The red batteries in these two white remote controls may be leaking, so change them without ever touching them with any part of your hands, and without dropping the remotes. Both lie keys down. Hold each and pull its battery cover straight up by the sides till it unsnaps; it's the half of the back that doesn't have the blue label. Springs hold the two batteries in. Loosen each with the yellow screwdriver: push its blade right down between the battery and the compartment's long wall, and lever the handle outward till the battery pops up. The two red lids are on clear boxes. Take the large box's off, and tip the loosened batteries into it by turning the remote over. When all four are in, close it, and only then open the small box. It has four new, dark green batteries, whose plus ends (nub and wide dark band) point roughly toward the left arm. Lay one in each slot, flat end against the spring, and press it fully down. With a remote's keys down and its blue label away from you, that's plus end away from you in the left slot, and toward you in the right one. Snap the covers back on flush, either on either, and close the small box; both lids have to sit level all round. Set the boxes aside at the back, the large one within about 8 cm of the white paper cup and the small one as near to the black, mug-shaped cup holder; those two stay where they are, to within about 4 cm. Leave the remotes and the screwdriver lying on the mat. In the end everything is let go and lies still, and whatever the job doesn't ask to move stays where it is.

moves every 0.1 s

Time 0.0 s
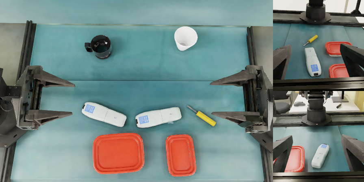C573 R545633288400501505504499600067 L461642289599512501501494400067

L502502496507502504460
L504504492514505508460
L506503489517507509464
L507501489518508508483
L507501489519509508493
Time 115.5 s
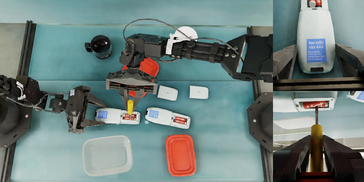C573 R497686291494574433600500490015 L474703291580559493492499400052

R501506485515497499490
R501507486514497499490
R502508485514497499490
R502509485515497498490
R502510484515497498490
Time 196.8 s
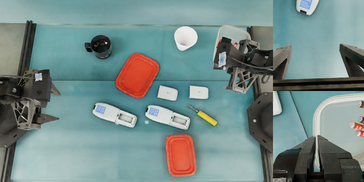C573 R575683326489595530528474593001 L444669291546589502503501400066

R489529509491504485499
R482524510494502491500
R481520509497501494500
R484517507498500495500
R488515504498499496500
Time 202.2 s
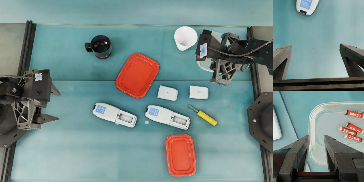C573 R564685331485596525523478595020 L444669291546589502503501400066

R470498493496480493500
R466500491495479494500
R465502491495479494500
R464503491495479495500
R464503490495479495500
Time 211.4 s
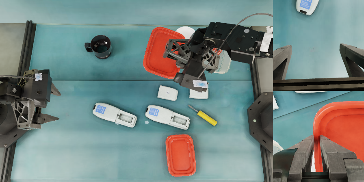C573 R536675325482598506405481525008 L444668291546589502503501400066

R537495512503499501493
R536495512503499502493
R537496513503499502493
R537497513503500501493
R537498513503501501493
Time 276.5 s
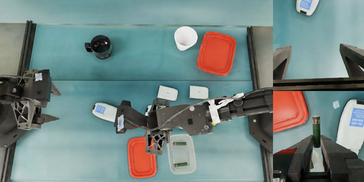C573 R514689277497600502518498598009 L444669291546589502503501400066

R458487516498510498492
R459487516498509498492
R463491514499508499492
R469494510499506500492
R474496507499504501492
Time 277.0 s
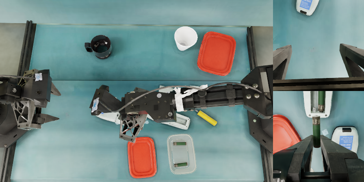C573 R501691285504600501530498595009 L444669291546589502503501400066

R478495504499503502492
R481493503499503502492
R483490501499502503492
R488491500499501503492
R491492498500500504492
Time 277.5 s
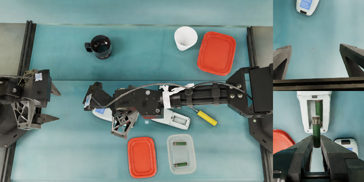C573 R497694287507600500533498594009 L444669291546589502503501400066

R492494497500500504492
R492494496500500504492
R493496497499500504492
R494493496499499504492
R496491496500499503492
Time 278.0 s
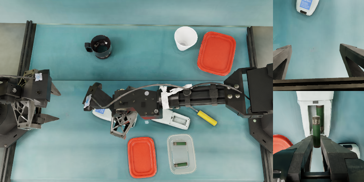C573 R496696287505600500533498594009 L444669291546589502503501400066

R497490497
R496489496
R497490496
R496489495
R496489497
R496490498
R496490497
R496490498
R497492498
R497494499
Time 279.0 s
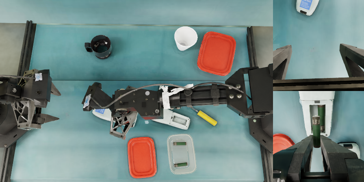C573 R495694287504600500533499594009 L444669291546589502503501400066

R499498499
hold
hold
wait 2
R499504498500500501492
R499508498501501502492
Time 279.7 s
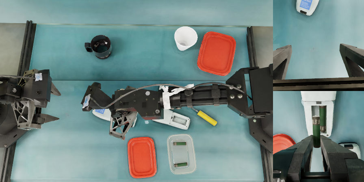C573 R494694286502600500533499594009 L444668291546589502503501400066

R500509498
R502511499
R503511500
R504513501
R505514501
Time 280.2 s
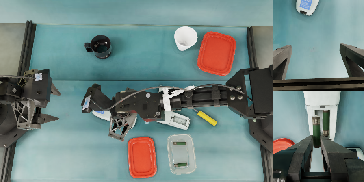C573 R493695286499600500533500594009 L444668291546589502503501400066

R505515502
R505514502
R505513501
R505513501
R506513501500500497492
R505512501
R506512501500500497492
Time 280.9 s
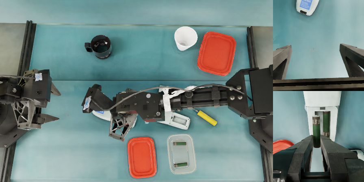C573 R493696286499600500533500594009 L444668291546589502503501400066

R505513502500501497492
R504511502
R503509501
R503506501
R501503501
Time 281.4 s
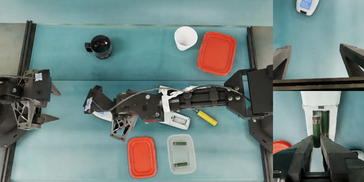C573 R495699286501600500533499594009 L444668291546589502503501400066

hold
hold
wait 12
R498499501
R496499502
R494499502
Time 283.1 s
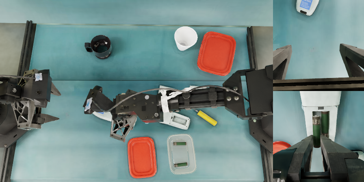C573 R494699286502600500533499594009 L444668291546589502503501400066

R494498502
R494498503
R494498502
R495497502
R496498502
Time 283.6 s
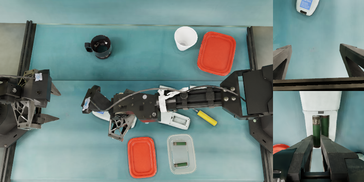C573 R493699286502600500534499594009 L444668291546589502503501400066

R496498502
R497498502
R498498501
R498499501
R498498501500500501514
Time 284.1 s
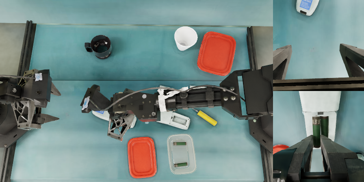C573 R493699286502600500534499594010 L444668291546589502503501400066

R499500501500500500506
hold
hold
hold
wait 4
R500496499
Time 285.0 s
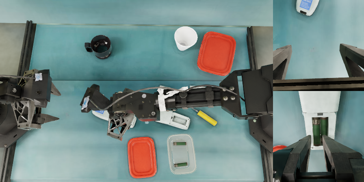C573 R492699287501600500534499594015 L444668291546589502503501400066

R500493499
R499490499
R499489500500499501500
R498491500
R498491500
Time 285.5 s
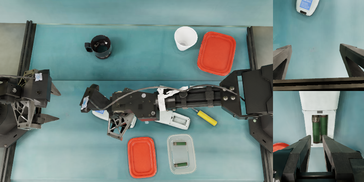C573 R493698287503600500533499594015 L444668291546589502503501400066

R499492500
R498491500
R498491499
R498491499
R498491500
R498493500
R499495501
R500498500
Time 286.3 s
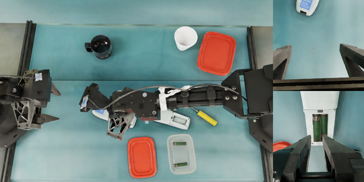C573 R492696287501600500533499594015 L444668291546589502503501400066

hold
hold
hold
hold
R501501500500500500485
R501501500500500500485
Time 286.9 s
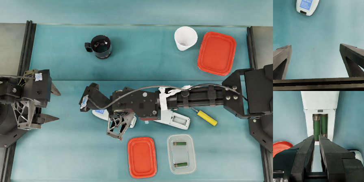C573 R492695287501600500533499594003 L444668291546589502503501400066

R501501500500500500495
hold
hold
hold
R503506499
R505509499500501499500
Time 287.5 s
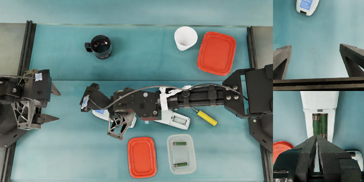C573 R493696287501600500533499594000 L444669291546589502503501400066

R505508499
R504508499
R502508499
R502509499
R503510499
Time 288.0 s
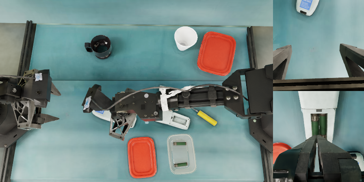C573 R494699287501600500533499594000 L444669291546589502503501400066

R503510499
R504510499
R505512499
R504512499
R504511499
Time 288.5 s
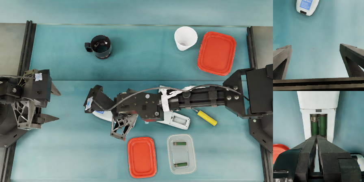C573 R494700286500600500533500594000 L444669291546589502503501400066

R503509499
R504509499
R503508499
R503508499
R503508499
R502507499
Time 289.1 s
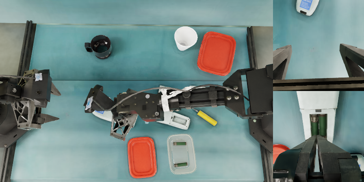C573 R494700286500600500534500594000 L444669291546589502503501400066

R502506499
R502506499
R502507499
R503507499
R502507499
R502506499
R502507499
R502507499
R503507499
R503507499
R502507499
R502506499
R503507499
R502507499
R501500499
R498493499
R499488500
R497481499
R509483494500498502519
R522483488501496503519
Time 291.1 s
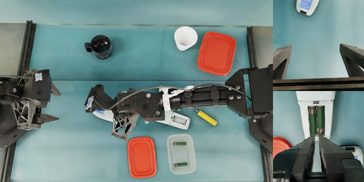C573 R498697286503600500533499594010 L444669291546589502503501400066

R527483484501495504514
R531487481502493505500
R535492482502493505500
R534494483502493505500
R535496483501493505500
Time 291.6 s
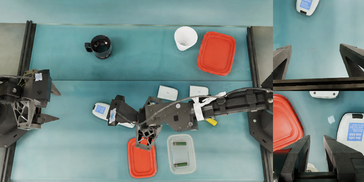C573 R512694279497600503525498597018 L444669291546589502503501400066

R536496483501492505500
R535497483501492505500
R535498483501491506500
R535500483501491506500
R533500484501491506500
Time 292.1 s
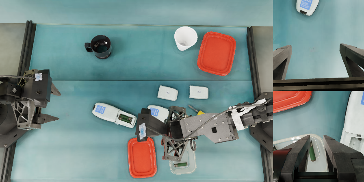C573 R528693272488599503513498599018 L444669291546589502503501400066

R523501489500494504500
R518501491500494503500
R517501492500494503500
R517502492500494503500
R514501493500495502500
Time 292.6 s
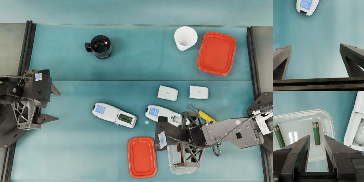C573 R536693268482598501506500600018 L444669291546589502503501400066

R511502494500496502500
R510502495500496501500
R509503495500496501500
R509502495501496501500
R509503495501496501500
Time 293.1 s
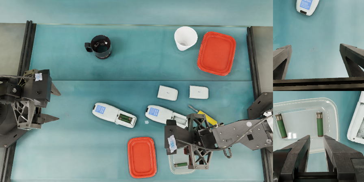C573 R540693266479598500501500600018 L444669291546589502503501400066

R508503496501497500500
R505503498
R503503499
R501503499
R501504499
R501503499
R500503499
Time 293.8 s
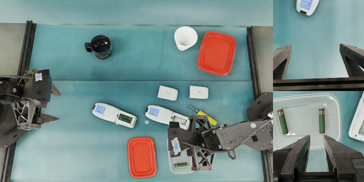C573 R541693265478598500500500600018 L444669291546589502503501400066

R501503499
R501503500
R501503500
R500503500
hold
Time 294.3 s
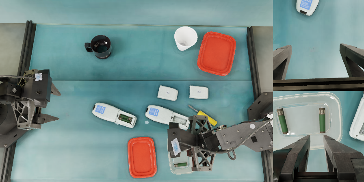C573 R541694265479598501500499600018 L444669291546589502503501400066

hold
hold
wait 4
R496507502507499503500
R494514504513499505500
R496512502511498504500
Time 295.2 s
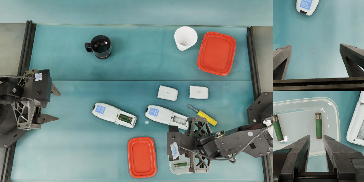C573 R540696266475597509501491600018 L444669291546589502503501400066

R500512502506497501500
R501513504
R502511504
R503510504
R503510504
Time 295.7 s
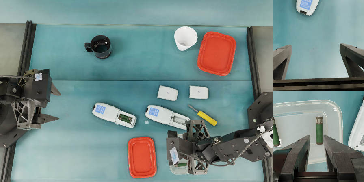C573 R539700266474596512498487599018 L444669291546589502503501400066

R503509505
R502508505
R503509505
R503509505
R503508505
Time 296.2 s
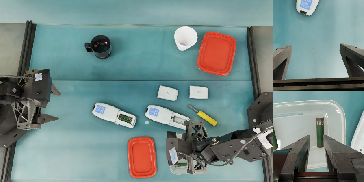C573 R539703266474596512497487599018 L444669291546589502503501400066

R502506505
R503505504
R503503505
R503502505
R503502505
R503502504
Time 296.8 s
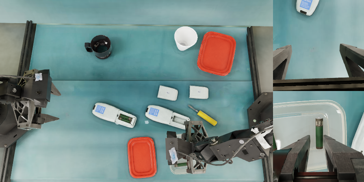C573 R539704266474596512498487599018 L444669291546589502503501400066

R503501504500501499482
R501501503500501500482
R501500502500501500491
R502500502500500500492
R501501501500501499492
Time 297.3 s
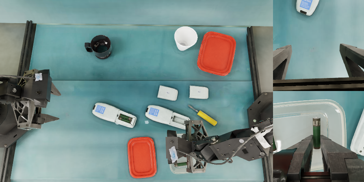C573 R539705267474596512499488599009 L444669291546589502503501400066

hold
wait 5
R499496499
R498493499
R495488497
R493482495
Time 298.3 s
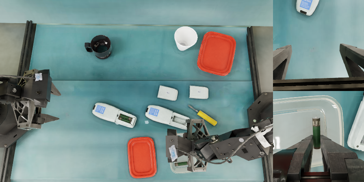C573 R541704268478597513500486599009 L444669291546589502503501400066

R491469492499499503492
R490458490498499504492
R489465504498499504492
R488476520499498504492
R488485521499500503492
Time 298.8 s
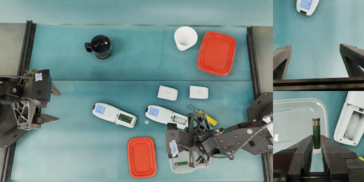C573 R539694273478597513499486599009 L444669291546589502503501400066

R488487526499501503492
R488488527499499503492
R488488523499499504492
R489489521498500504492
R489489517499499504492
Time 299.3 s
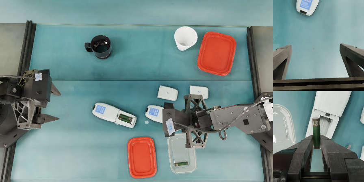C573 R538693285478597513499486599009 L444669291546589502503501400066

R489489516499500503492
R489489513499500503492
R488488510499499504492
R489489505499499504492
R489490500505477502492
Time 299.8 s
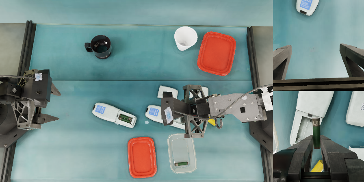C573 R538692291479597512495486599009 L444669291546589502503501400066

R489490497511455499492
R490490496514443497492
R490490496514441497492
R490490495514440497492
R490491495514441497492
